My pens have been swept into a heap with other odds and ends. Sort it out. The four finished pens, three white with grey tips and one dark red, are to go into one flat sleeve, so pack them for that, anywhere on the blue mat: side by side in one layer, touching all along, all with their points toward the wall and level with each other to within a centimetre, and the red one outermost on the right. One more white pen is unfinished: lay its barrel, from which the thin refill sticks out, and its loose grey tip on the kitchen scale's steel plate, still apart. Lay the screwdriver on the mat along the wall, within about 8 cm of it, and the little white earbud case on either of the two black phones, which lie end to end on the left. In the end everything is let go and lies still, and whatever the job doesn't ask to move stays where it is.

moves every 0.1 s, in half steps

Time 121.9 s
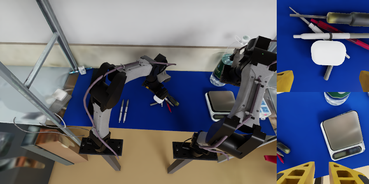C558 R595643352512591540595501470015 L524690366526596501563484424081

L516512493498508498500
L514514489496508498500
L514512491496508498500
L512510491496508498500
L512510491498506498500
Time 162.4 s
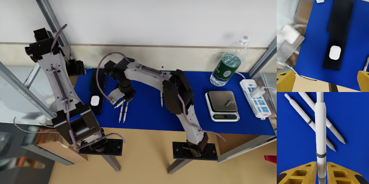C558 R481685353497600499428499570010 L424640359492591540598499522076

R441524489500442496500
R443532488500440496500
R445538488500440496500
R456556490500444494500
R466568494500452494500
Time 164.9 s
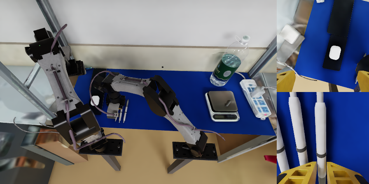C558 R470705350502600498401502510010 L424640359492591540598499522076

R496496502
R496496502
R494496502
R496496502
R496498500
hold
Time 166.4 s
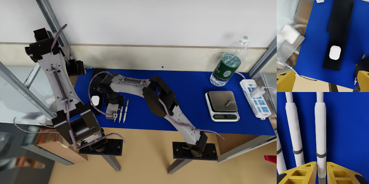C558 R468705349501600499400501509010 L424640359492591540598499522076

R508500496
R508500496
R508500496
R506498498
R502494500
R500492500
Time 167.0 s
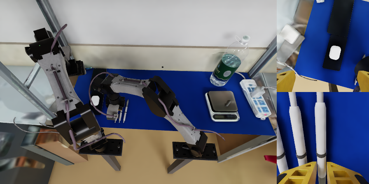C558 R469706348502600498401503510010 L424640359492591540598499522076

R498490502
R498490502
R498490502
R498490502
R498490502502500502514
R498492502502500502505
R498492502
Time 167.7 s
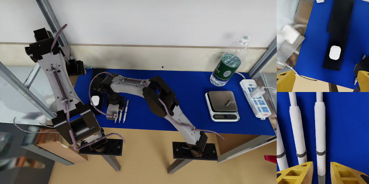C558 R469705348502600498401502510017 L424640359492591540598499522076

R500496502
hold
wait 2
R496476502502500506500
R490450506507500512500
R486422509511500518500
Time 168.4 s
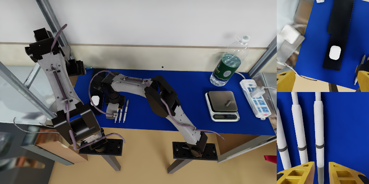C558 R468700349498600500401498510015 L424640359492591540598499522076

R484408509513500521500
R510408510509512514500
R536414508502526504500
R556434510498540498500
R559448519500548498500
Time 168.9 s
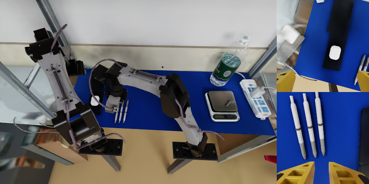C558 R472682349490599505403489521015 L424640359492591540598499522076

R565464523500554498523
R571482519498556494523
R571496517498556492511
R571502517498556492500
R571504515498556494500
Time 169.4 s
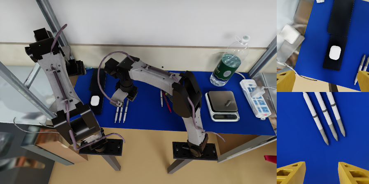C558 R485677352493600507415491552038 L424640359492591540598499522076

R569502517498558494500
R569500517498558494500
R567502517498558496500
R569504515498556496500
R569502515498556496500
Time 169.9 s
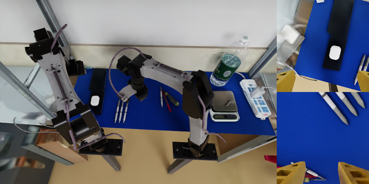C558 R498676354497600506439494579038 L424640359492591540598499522076

R565502515498556496500
R565502515498556496500
R567504515496556496500
R569504513496556496500
R569504513496556496500
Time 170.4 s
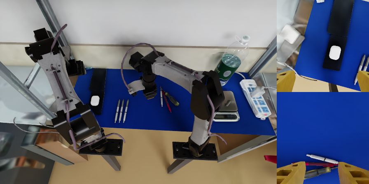C558 R511676357499600505470495595038 L424640359492591540598499522076

R567504511496554498500
R565504511496554498500
R564504509494554498500
R564504509494554498500
R564504507494554498500
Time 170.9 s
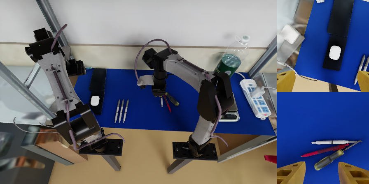C558 R524675360500600505505495600038 L424640359492591540598499522076

R564504505494554500500
R562504505494554500500
R562504505492554500500
R560506505492554502500
R558510505492554502500
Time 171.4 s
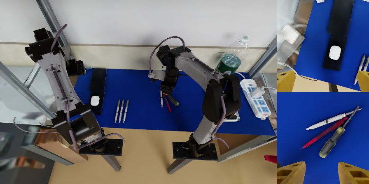C558 R537675362501600503540497592038 L424640359492591540598499522076

R556512504494552502500
R548528502494552502500
R542544500494552502500
R524554505494546502500
R510554506494540502500
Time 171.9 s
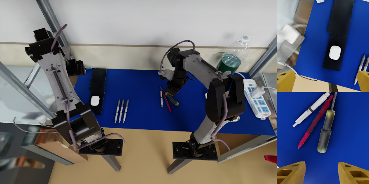C558 R546681363500600503567498575038 L424640359492591540598499522076

R500550506494532500500
R500550502492526500500
R502542500490518498500
R502542498488514499500
R502540500490510498500
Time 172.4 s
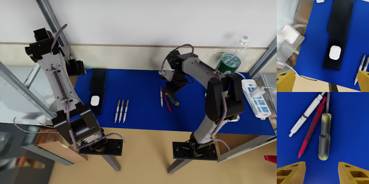C558 R546685364499600504576498565038 L424640359492591540598499522076

R502542500490510498500
R502542500490510498500
R502542500490508498500
R502544500490508498500
R502538498488506499500
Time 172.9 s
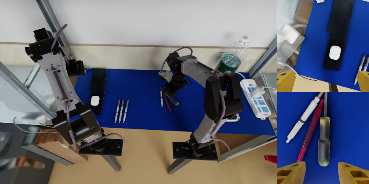C558 R545688365499600504578498562038 L424640359492591540598499522076

R504532496488504499500
R504526498490504498500
R504524498490502498500
R504524498490502498500
R504524498490502498500
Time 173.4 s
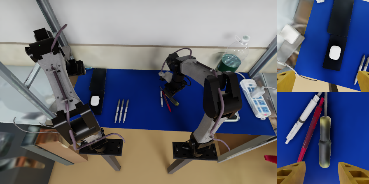C558 R546690365499600502579499561038 L424640359492591540598499522076

R502518498494502498500
R500508500
hold
hold
hold
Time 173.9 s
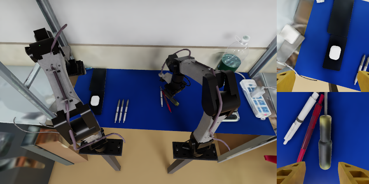C558 R546692364500600500580500561038 L424640359492591540598499522076

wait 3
R506518498
R512534493
R515550487
R513554485
R510544490
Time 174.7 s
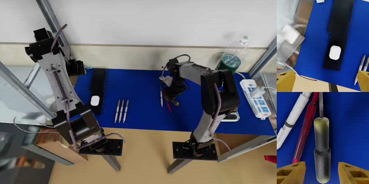C558 R547700364500600501581500559038 L424640359492591540598499522076

R506534490
R504526496
R504524496
R504516494
R504508494
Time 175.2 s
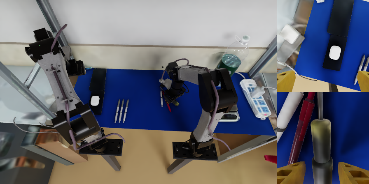C558 R547705364500600500581500559038 L424640359492591540598499522076

R504502496498498500494
R504502496498498500494
R502502498498496500488
R502502496498496500488
R502502496498496500488
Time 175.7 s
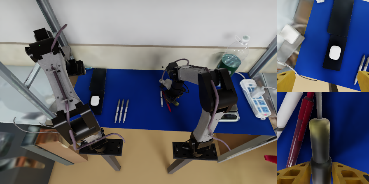C558 R548705364500600500580500559023 L424640359492591540598499522076

R502500498498498500488
R502500498498498500494
R502500498500500498494
R498484506506500500494
R498468510512500501504
R497448516520500503500
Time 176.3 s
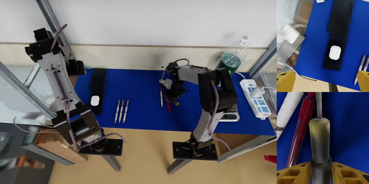C558 R548704364499600501580500560023 L424640359492591540598499522076

R495430522528500507500
R497440518524500505500
R498460510514500503500
R500480504508502500500
R500484504506502500500
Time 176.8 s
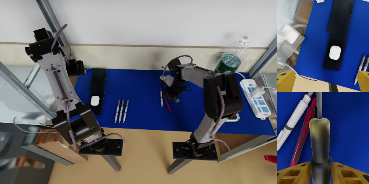C558 R547698366497600509580497560023 L424640359492591540598499522076

R500484504506502500500
R500484504506502500500
R500484504506502500500
R500486504
R500492502
hold
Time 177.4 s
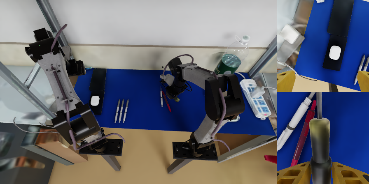C558 R547696366496599511580496560023 L424640359492591540598499522076

hold
hold
R500480510502496498500
R499462520504490496500
R496442548510478492500
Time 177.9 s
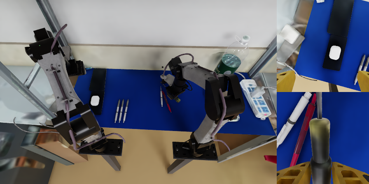C558 R548694366498600509579496561023 L424640359492591540598499522076

R495434574515466487500
R496452582515458481500
R498480580513454477500
R499506572509450474500
R499512572511450473500
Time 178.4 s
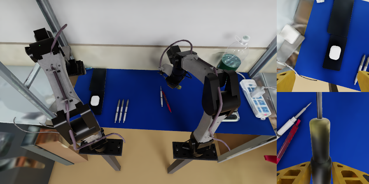C558 R548685380505598520563481575023 L424640359492591540598499522076

R497512578515448475500
R495514578515448475500
R495518578515448477500
R495520578513448477500
R497538576511450479500
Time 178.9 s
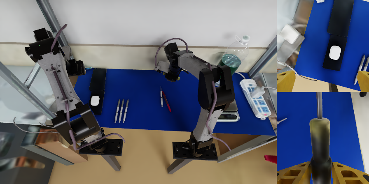C558 R547687394508593535536464586023 L424640359492591540598499522076

R499552576511452481500
R500548552505464486500
R508556536497472488500
R505560530494478492500
R503568528494480494500
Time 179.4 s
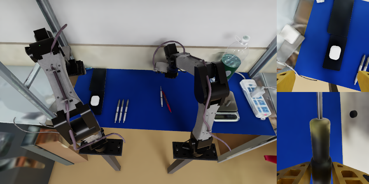C558 R547693404508590542517457589023 L424640359492591540598499522076

R501562526494482496500
R499542520496486500500
R499538516494488500500
R497536518496490500500
R495538522496492500500
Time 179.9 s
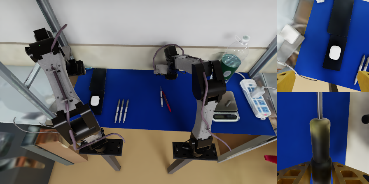C558 R548699405507591541512458590023 L424640359492591540598499522076

R495536524498492502500
R495530526500492502500
R497528524500492502500
R497528522498492502500
R495526520498494502500
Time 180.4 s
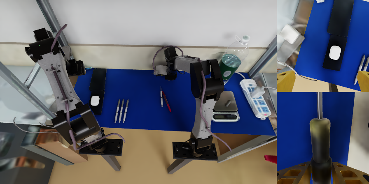C558 R548702407506591541510459591023 L424640359492591540598499522076

R495520518
R495516516
R495516516
R495516516
R495516516
R496514510
